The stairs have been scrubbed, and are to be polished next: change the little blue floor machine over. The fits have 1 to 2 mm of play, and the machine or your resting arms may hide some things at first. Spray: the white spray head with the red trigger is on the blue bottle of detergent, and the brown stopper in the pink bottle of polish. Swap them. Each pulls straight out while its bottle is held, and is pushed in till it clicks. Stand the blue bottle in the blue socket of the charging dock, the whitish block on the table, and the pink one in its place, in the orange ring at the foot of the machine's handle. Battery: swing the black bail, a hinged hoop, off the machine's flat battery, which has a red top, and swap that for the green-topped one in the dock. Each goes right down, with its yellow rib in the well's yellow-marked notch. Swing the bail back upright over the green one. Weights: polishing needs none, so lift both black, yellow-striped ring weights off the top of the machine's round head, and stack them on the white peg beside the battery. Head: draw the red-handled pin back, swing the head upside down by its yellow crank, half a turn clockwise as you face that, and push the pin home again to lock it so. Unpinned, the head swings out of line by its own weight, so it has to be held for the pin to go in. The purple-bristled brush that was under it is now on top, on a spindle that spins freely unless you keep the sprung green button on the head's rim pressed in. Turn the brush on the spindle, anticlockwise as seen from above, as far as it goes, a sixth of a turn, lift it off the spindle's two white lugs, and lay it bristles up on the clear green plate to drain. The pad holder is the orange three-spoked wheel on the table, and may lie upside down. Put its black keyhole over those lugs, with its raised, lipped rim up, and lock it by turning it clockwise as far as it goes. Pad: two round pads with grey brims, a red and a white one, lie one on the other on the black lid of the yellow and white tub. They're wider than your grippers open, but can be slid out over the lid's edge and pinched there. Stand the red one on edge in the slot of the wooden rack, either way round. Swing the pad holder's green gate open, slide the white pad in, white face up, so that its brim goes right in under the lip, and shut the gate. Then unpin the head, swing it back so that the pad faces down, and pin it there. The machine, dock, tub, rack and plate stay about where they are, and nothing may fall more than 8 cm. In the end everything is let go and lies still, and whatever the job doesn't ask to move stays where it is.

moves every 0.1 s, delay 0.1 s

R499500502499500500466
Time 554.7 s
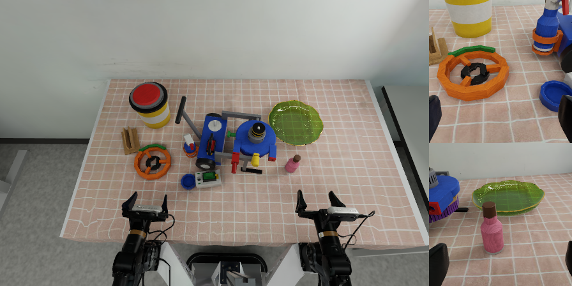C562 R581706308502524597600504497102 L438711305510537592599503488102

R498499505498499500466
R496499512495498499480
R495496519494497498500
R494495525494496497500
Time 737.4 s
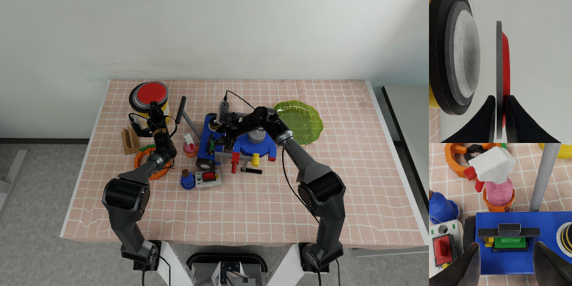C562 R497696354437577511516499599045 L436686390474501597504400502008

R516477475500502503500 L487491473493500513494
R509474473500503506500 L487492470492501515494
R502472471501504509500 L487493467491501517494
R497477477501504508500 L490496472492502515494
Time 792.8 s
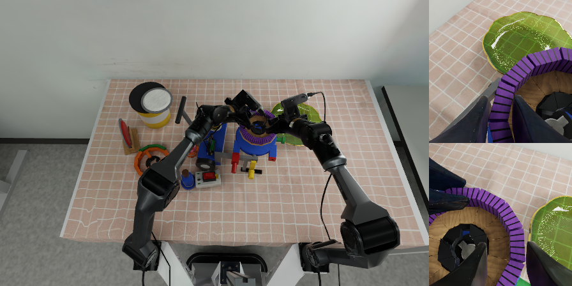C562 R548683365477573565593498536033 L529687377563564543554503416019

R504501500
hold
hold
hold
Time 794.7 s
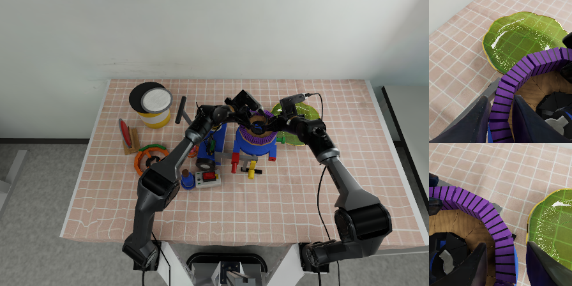C562 R549691371479575563595500532033 L529687377563564543554503416019

R497497503
R497497503
R497497503
R497497502
R498497502
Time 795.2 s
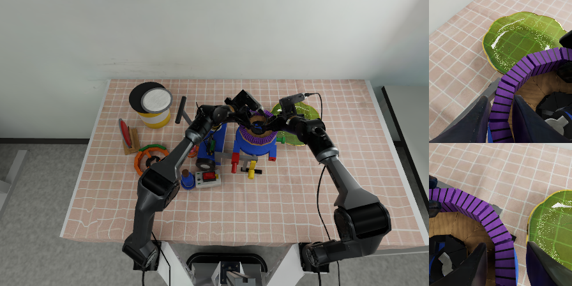C562 R549691372479574563595500532033 L529687377563564543554503416019

R499498501501500500467
R500499500501500500467
R500500500501501500482
R500500500500501500483
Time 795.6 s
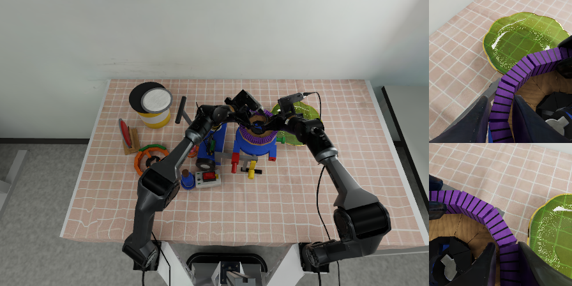C562 R548690372479574564594498534018 L529687378563564543554503416019

R501500500500501501483
R501500499500501501483
hold
hold
hold
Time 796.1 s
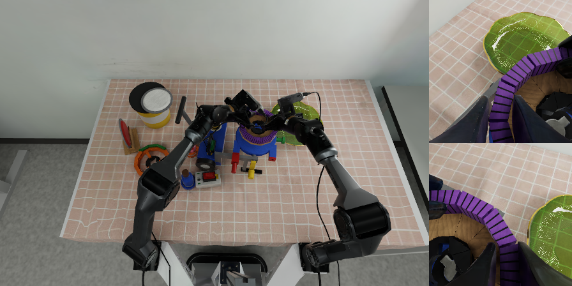C562 R548690372479573565594498533018 L529687378563564543554503416019

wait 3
L499500500499499500516
L499500500499499500516
L500500500499500500512
R500498501
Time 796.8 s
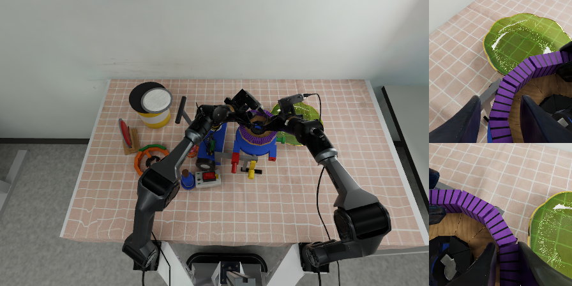C562 R548691372479574564595500532017 L529687378563564543556501417033

R500498501 L499502499
R500498501 L499504498
R499498501 L500504499
R499498501 L500504499
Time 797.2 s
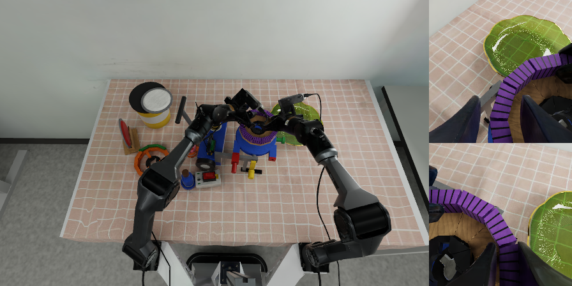C562 R548691372479574564595499532017 L529686378564564544555502417034

R499498501 L497501497
R499498501 L495498496
R499498501 L489492492
L483484488
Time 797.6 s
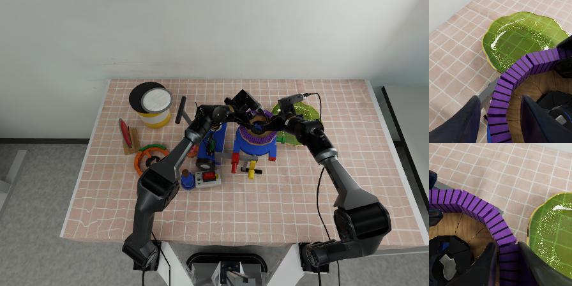C562 R548690372479574564595499532017 L529687377563565543554502416034

L476477484500498498500
L472474481500496497500
L479481486499496497500
L478482486499495496500
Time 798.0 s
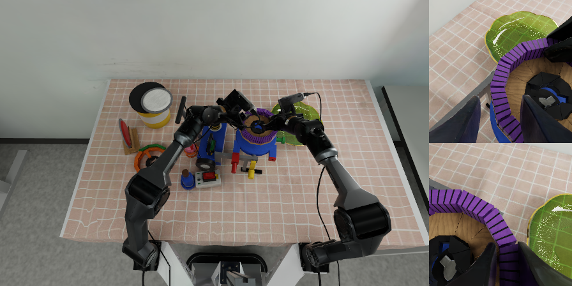C562 R548690372479573565595499532017 L521680372563564544555503417034

L474483484498493494500
L470481481498491493500
R504501503499501500490 L468480480498489492500
R507501507499502500490 L468481478498488491500
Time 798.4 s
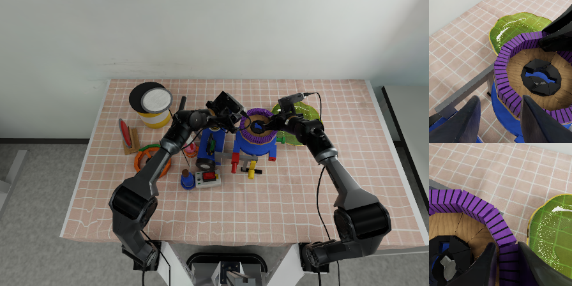C562 R548690372479573565595498532017 L512675365562563547560499420034

R511502510499503500490 L467484477498488491500
R509503507 L478489485499492493500
R517504514499504500490 L481491486500492493495
R525504521499506500490 L481493484501492492495
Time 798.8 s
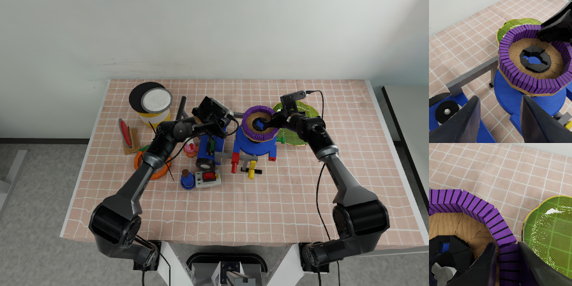C562 R551690375481573565595498530017 L503670358561559552568494427033

R531504526499508500490 L478493482501491491500
R534505526499508501490 L481493486504492490500
R536505525499508501490 L484493490506492491500
R537505525499508501490 L486495493508492492500
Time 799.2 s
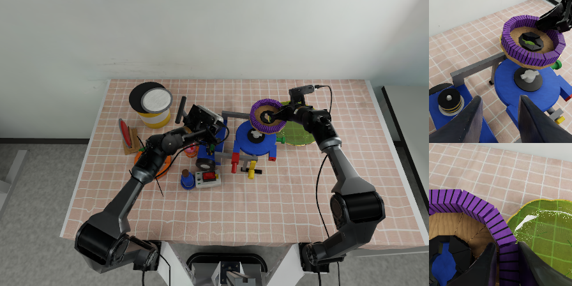C562 R561691384486573567597498522017 L497668352562553557572489432030

R526504517499506501490 L490496496506494494500
R527506516499505501490 L488499500507493495500
R530508517499506501490 L485501502509491496500
R536509520499507501490 L482503503510489496500
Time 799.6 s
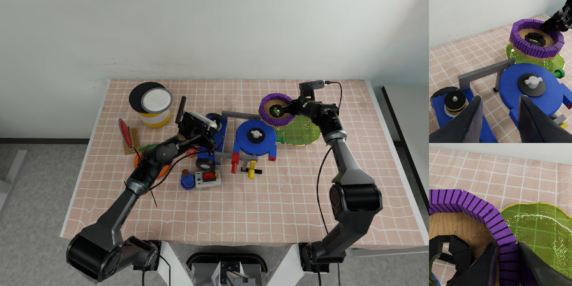C562 R572692391491573567599498515017 L492668350560544567577490437030

R527507513499505501490 L487501503507491497500
R525512512500505501490 L483506502506490499500
R526517513500505501490 L477511501505487500500
R529520515500505501490 L473515501505486502500
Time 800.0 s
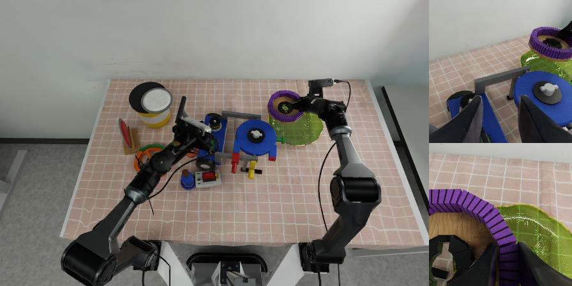C562 R581696395495574567600499510017 L488669351555538575582493444030

R530525515501505501490 L470518499503485503500
R528529513502505501490 L468520497502485504500
R526532512502505501490 L467522496501485505500
R525537508501505501490 L467523495500486507500
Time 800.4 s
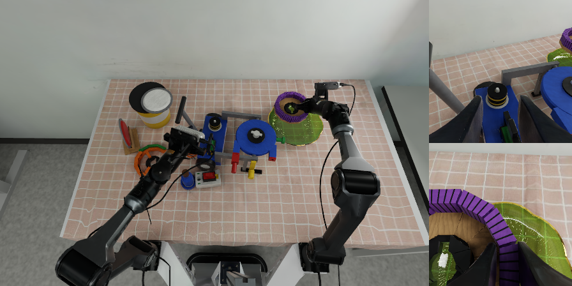C562 R590704399498574567600499504017 L478676351540537584590498457030

R524540505500505501490 L467524493498487508500
R524540503500505500490 L467525491497487508500
R518528502501504500490 L476519493498490505500
R515522501501504500490 L475520491497490505500
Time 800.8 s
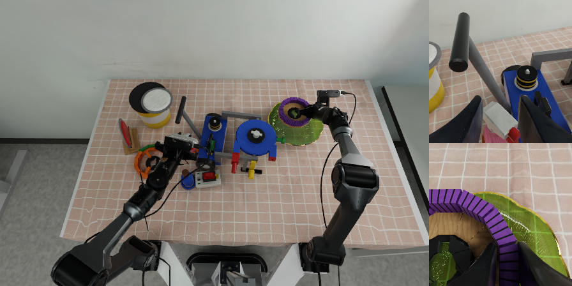C562 R597717401501574567600499500017 L468683349525541588595506471030

R514519500501504500490 L473523489496490507500
R514519499501504500490 L470526488495489508500
R511514498500503500490 L468530489493488507500
R507509498 L467531490492486506500
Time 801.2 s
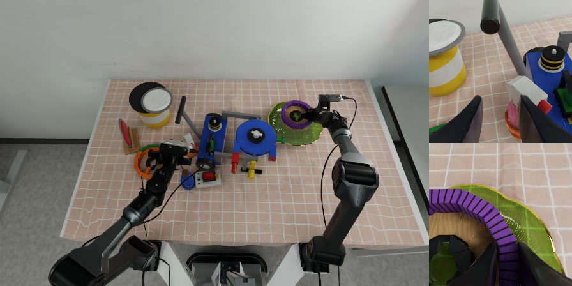C562 R601724401503574567600499497017 L458691346510547588598513482030

R504504499 L474526492493488504500
R503502499 L473528497493486502500
R503502499 L472533501491484499500
R503502499 L470538506491480497500
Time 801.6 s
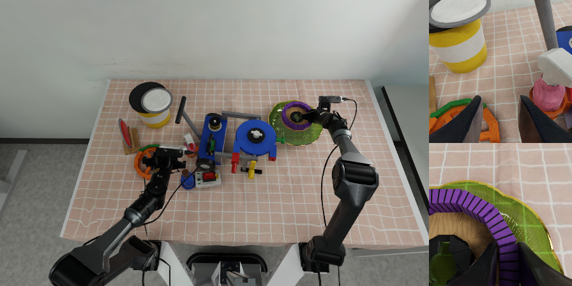C562 R602724401503574567600499497017 L451698344498552586599515493030

R502502499 L469539509492478494500
R501502499 L469538510494476493500
L469536511496477493500
L479523508498484496500
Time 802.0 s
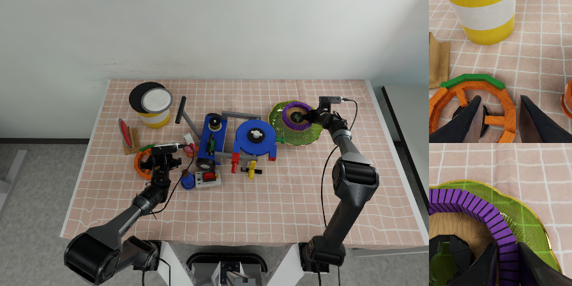C562 R602724401504574567600498496017 L442710347482561577598509515030

L478521507500484496500
L477522508500483496500
L479519507500485497500
L481518505500487498500
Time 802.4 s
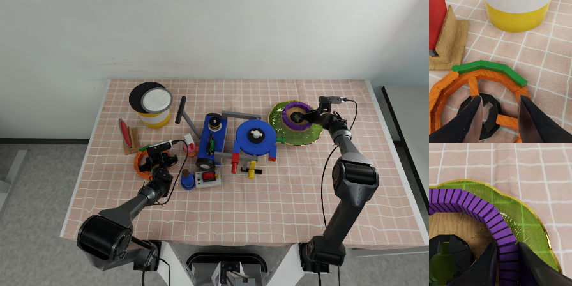C562 R602724401504574567600499496017 L435719349472564572594505533030

L482516504501488498500
L483516504501488498500
L485513503501490498500
L487511503501492499500
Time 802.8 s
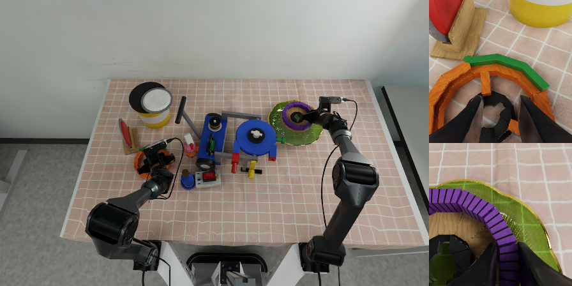C562 R602724401504574567600499496017 L431724350465565567589502545030

L489509502501493500500
L490507502501494500500
L491506502501494500500
L491506502501494500500
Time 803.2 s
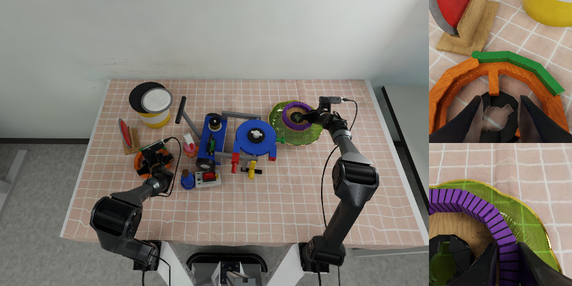C562 R602724401504574567600499496017 L428728350461566564586501551030

L491507502501495500500
L492505502501496500500
L494503501501497501500
L496501501
